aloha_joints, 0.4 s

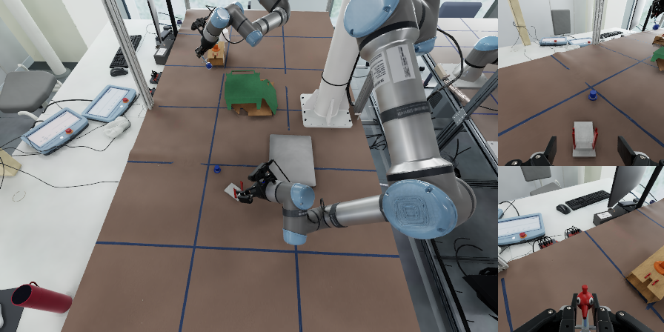R joints 44 -40 86 -101 81 88, 696 -202 216, 49 -36 -79, -56 -83 3, 24. L joints -39 -72 -84 -200 -89 -35, 421 573 123, 63 -48 -61, -61 -79 0, 88. Camera 378 1109 1013, 2 -58 -82, -100 -4 -1
[-0.672, -1.255, -1.465, -3.493, -1.546, -0.616, 1.00, 0.769, -0.698, 1.493, -1.771, 1.421, 1.543, 0.27]

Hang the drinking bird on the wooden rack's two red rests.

[-0.672, -1.255, -1.465, -3.493, -1.546, -0.616, 1.00, 0.717, -0.545, 1.060, -2.054, 1.282, 2.086, 0.00]
